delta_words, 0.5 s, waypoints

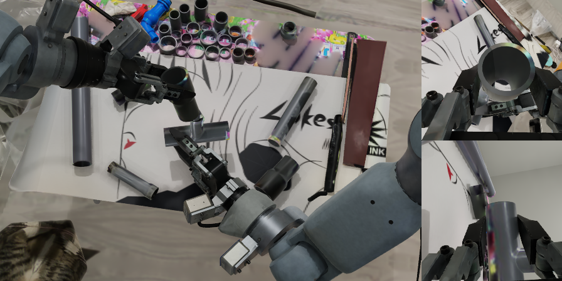R -60 970 346, -68 9 73, 2 -99 15, 33. L -42 830 379, 77 62 11, 45 -43 -78, 43. Camera 1043, 0 94 33, 100 0 0

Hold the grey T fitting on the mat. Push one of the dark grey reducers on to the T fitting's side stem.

R left 3 up 6 near 5 tipaway 8 close 33 L right 0 tipaway 0 close 43
